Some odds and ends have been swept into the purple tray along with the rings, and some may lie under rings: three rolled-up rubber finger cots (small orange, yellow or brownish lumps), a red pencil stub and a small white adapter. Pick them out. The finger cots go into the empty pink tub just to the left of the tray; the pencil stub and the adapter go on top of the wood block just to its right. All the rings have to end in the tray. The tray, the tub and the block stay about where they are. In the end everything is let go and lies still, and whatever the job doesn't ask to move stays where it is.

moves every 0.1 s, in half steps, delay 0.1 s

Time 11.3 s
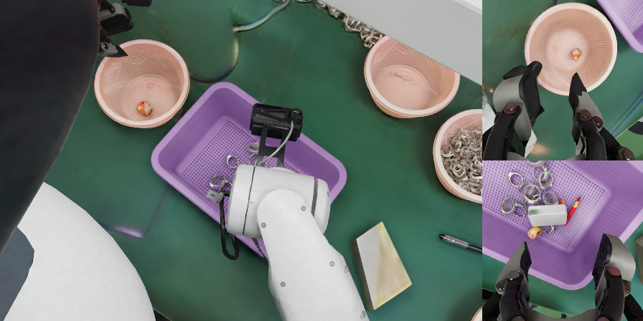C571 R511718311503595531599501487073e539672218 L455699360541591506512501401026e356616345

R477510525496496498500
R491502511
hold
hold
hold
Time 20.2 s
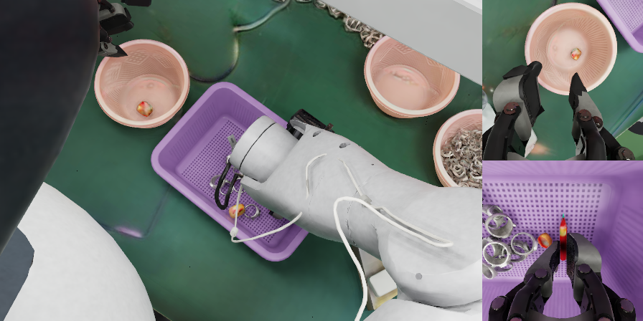C571 R517740313507599510580501439006e545618265 L455699360541591506512501401026e356616345

R502500499499498498495
R499500498500500500495
R502478499
R502456499
R500428503
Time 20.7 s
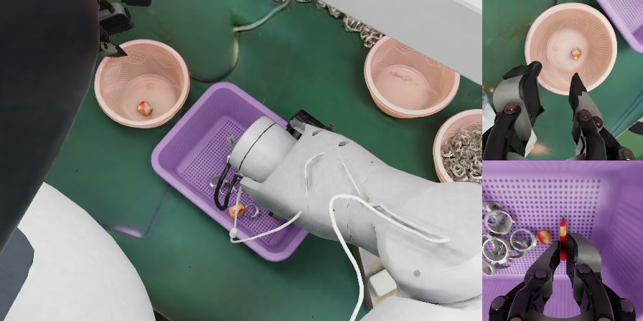C571 R517734312507599509580500440006e545613264 L455699360541591506512501401026e356616345

R500412503
R501440504e498446494
R501476504e493472501
hold
hold
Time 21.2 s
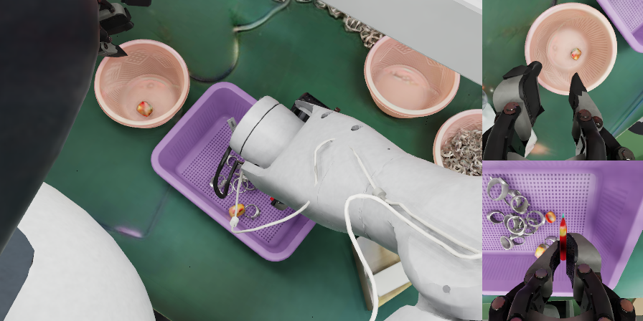C571 R517725313507599510580501439006e546604262 L455699360541591506512501401026e356616345

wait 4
R515474493500496500495
R527446485500492500495
R563434473502486499494
R587436461502482499494
R613460444499480498494
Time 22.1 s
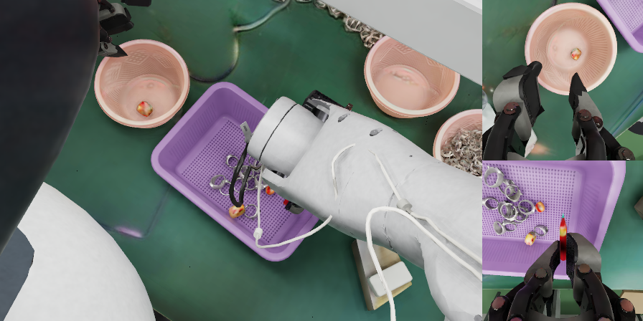C571 R526714307505599510586501449006e548595255 L455699360541591506512501401026e356616345

R619482442499476498495
R613502439499480498495
R603512445499482498494e531500440
R575534458500488500495e530524461
R552554472500494500495
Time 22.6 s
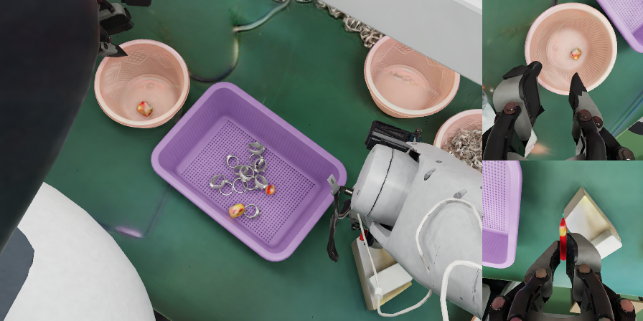C571 R551716294504599511595500468006e554591243 L455699360541591506512501401026e356616345

R524562482
R511558491
R500544497
R500534497e510532502
R500518500500498500514e507520496
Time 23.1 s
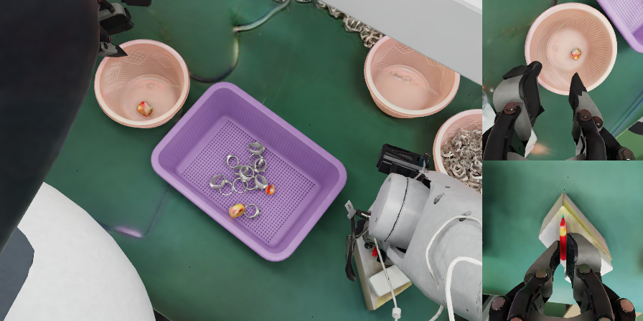C571 R554727293504599511595500469006e557597243 L455699360541591506512501401026e356616345

R500508500501500502512
R501500502501502502510
hold
hold
hold
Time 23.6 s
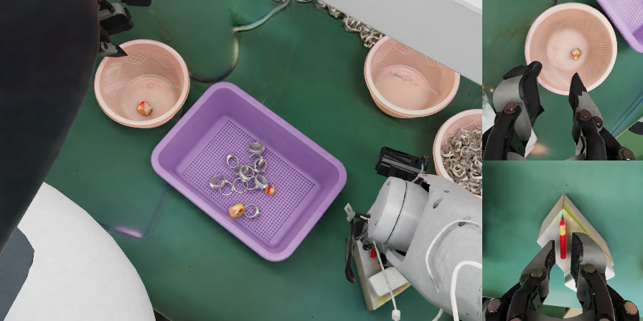C571 R554728293503599511595500469017e558598242 L455699360541591506512501401026e357616346

hold
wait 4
R499472498 L518510477498496507500
R499446498 L538518455498490513500
R511416491506496498500 L565524419494488515500
R522402479510494494500 L575530406494486521500
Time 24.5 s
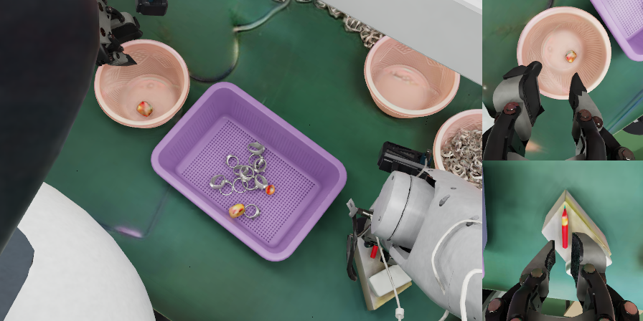C571 R554719292503599512595501470017e558593235 L461702354533594509522502402026e367620350

R536410459520490493500e509444377 L583534394492486522500
R545426444528486492500e510462348 L587536395492484522500e658570529
R545448433530490495500 L586538394491482523500e661570508
R541458437529490497500 L590536393488482520500
R536466443524490498500 L585534402490484519500
